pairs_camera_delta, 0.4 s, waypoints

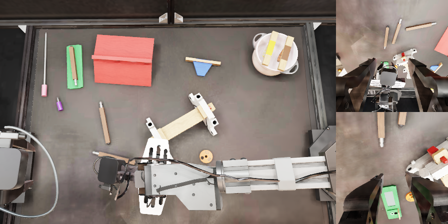R -27 149 602, -4 19 98, 10 -98 20, 33. L -244 94 431, 34 19 92, -2 -98 21, 49. Camera 705, -1 -20 -98

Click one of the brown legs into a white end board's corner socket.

R: position x=-51 y=+10 z=+11 rotation rx=-0.5 ry=+1.6 rz=+0.8 grip=-1 | L: position x=-2 y=+4 z=+5 rotation rx=+0.2 ry=-1.6 rz=+1.0 grip=+1
